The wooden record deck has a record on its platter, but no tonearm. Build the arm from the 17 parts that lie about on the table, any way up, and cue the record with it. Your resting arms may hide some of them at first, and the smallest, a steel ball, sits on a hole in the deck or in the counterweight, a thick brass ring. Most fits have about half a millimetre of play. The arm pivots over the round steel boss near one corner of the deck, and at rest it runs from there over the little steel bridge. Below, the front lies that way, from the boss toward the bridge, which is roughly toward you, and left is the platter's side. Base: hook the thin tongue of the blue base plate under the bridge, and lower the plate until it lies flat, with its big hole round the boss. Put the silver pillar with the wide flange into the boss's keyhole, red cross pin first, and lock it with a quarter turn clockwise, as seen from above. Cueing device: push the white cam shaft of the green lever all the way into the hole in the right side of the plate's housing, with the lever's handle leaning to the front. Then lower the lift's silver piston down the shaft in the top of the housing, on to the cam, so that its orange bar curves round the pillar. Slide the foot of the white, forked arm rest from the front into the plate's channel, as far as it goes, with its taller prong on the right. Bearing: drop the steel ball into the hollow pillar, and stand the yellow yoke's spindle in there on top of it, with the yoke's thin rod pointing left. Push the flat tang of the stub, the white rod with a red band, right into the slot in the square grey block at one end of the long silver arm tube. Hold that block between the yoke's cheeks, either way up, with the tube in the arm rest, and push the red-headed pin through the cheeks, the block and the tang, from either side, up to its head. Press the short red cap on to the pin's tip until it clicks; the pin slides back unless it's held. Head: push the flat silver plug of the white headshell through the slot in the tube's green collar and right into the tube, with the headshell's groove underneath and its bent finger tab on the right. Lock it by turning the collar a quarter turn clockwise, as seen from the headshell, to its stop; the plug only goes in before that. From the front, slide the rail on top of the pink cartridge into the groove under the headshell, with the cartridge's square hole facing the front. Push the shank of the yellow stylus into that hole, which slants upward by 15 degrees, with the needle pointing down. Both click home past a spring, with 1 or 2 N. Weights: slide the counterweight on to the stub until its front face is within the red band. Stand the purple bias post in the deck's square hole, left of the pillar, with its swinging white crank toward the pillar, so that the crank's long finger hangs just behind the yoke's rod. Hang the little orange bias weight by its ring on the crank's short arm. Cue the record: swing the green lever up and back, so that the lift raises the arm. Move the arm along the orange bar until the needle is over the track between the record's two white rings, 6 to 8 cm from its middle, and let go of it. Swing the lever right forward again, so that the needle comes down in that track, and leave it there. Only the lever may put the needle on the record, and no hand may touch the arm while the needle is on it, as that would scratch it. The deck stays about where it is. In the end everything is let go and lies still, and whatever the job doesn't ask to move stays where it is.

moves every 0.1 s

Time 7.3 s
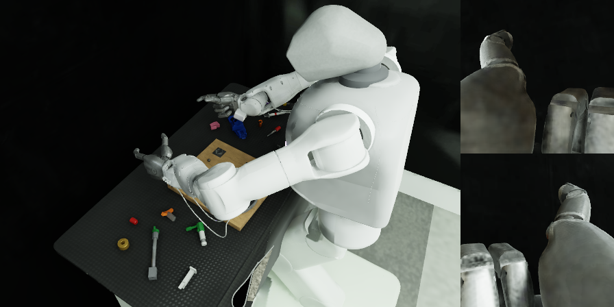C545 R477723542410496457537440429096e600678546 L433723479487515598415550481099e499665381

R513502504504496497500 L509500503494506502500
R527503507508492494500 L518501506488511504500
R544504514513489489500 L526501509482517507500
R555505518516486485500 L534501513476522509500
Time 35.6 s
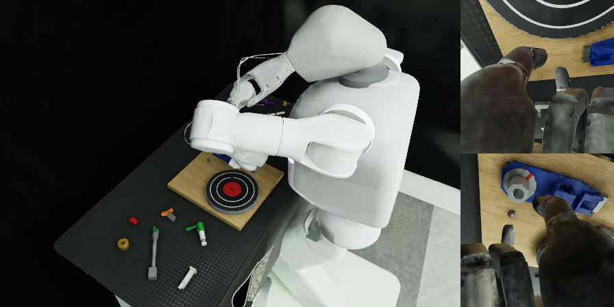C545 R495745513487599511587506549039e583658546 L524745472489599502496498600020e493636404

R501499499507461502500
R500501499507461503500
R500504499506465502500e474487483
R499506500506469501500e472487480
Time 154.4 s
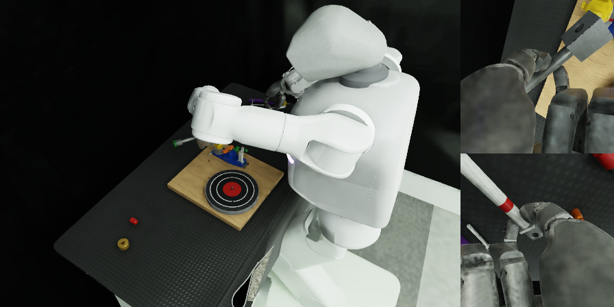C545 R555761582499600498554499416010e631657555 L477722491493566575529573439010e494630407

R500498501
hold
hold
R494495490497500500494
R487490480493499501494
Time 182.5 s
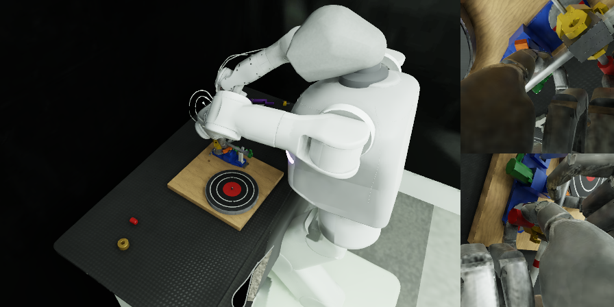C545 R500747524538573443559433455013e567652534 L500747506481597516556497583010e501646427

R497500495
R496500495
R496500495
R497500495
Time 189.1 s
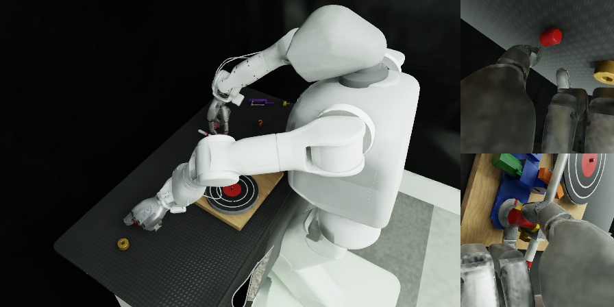C545 R497747520538573443559434454013e565652532 L420760423458587526446499416029e495658397

L497512504
L501504502
hold
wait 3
L496508503
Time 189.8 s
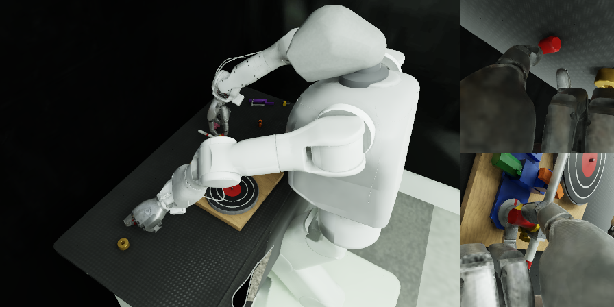C545 R497747520538573443559434454013e565652532 L419762424458587526446499416029e497662400

L493516505
L496517506
L497512504
L498508503
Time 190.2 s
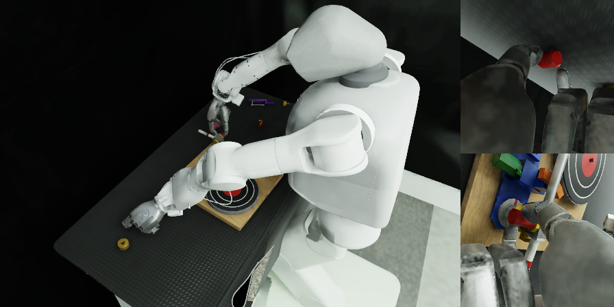C545 R497747520538573443559434454013e565652532 L417768426458587526446499416029e500670404

L499506502
L500503502
L500501501
hold
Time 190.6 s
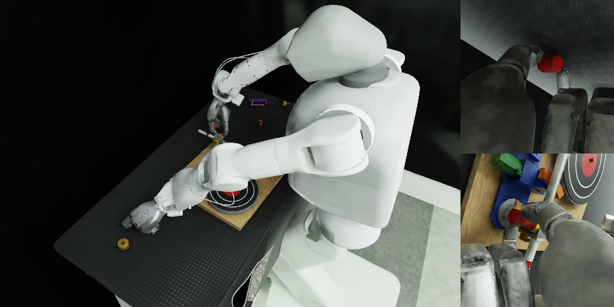C545 R497747520538573443559434454013e565652532 L417769426458587526445499416029e502672405

hold
hold
L501501500500500500469
L500501500500500500469
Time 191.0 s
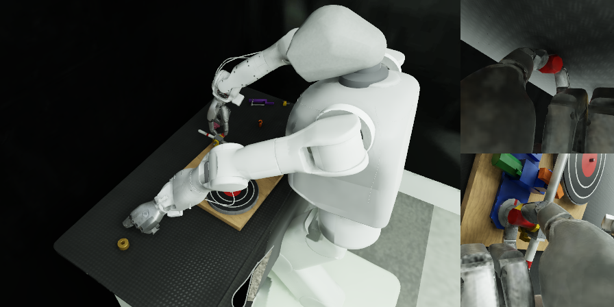C545 R497747520538573443559434454013e565652532 L417769426458587526445499416016e502672405

L500500500500500500487
L501500500500500500487
L500500499500500500487
hold
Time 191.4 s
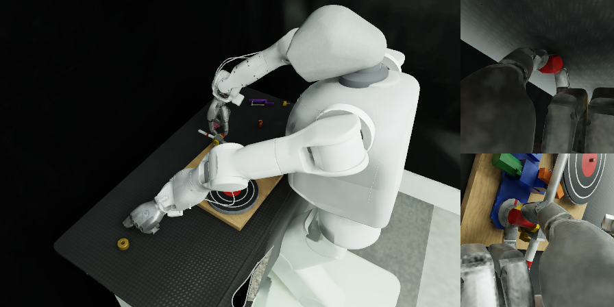C545 R497747520538573443559434454013e565652532 L417769426458587526445499416016e501671405

hold
L500496500
L500491500
L499484500
L499480499
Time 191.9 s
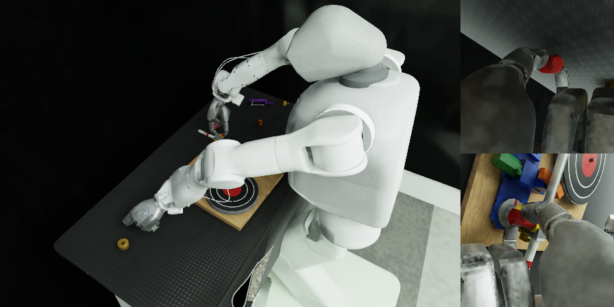C545 R497747520538573443559434454013e565652532 L417764427458587526445499416016e499666403

L498480499
L498483499
L499491500e496488503
L499497500e499494505
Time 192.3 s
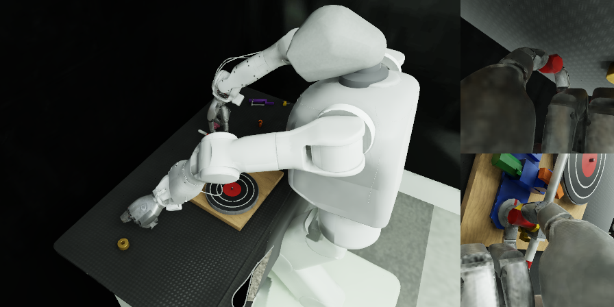C545 R497747520538573443559434454013e565652532 L417759426458587526446499416016e496660402

hold
hold
hold
L508498510502508498490
L517497519503515496490
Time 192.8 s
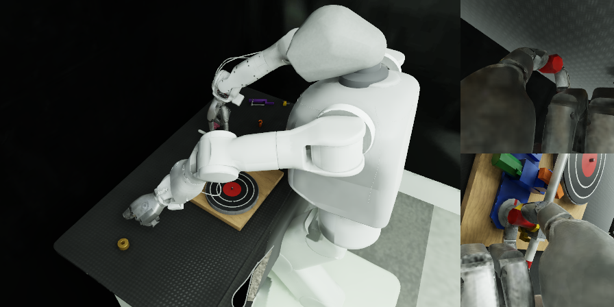C545 R497747520538573443559434454013e565652532 L420759430463587531438502421016e495657401

L525493529503522493490
L534492538504529491490
L537490543505532490490
L540491545505533488490
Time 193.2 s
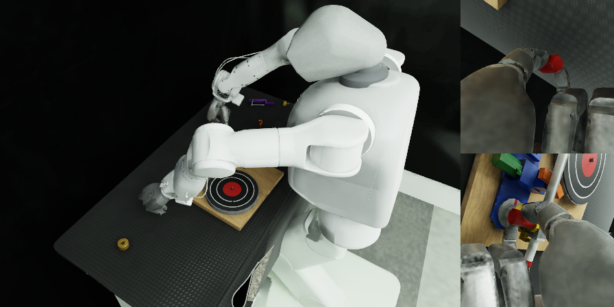C545 R497747520538573443559434454013e565652532 L435756447494588547412517456016e493648397

L541491546504532488490
L541491546503531487490
L542491548502531486490
L542491548501530486490
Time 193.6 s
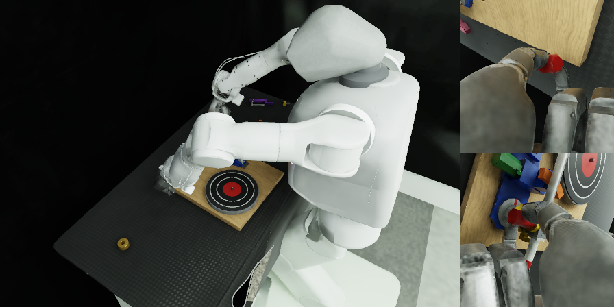C545 R497747520538573443559434454013e565652532 L454752467535583543407538502016e493644403

L543491548501528485490
L542491548500527484490
L541493546498525483490
L541494545497522484490
